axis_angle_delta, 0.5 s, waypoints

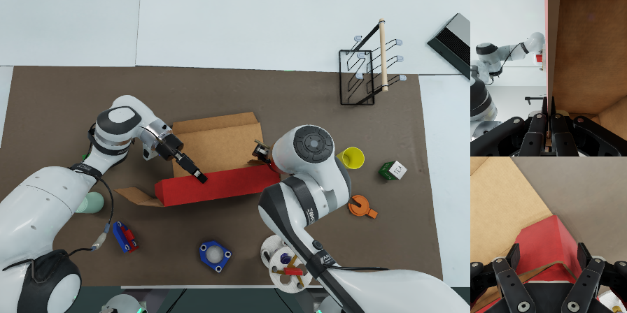R 547 -120 140, 3 4 -100, -47 -88 -5, 74. L 495 91 167, -67 -74 -1, 0 1 -100, 4. Camera 458 11 882, 15 -2 -99, 1 -100 2

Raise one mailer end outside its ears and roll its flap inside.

right position: -0.6 -0.2 0.3; rotation: -0.91 -0.21 0.35 1.4; gripper: 7.4
left position: 0.1 -0.2 -0.1; rotation: -0.99 0.13 0.02 0.4; gripper: 0.0
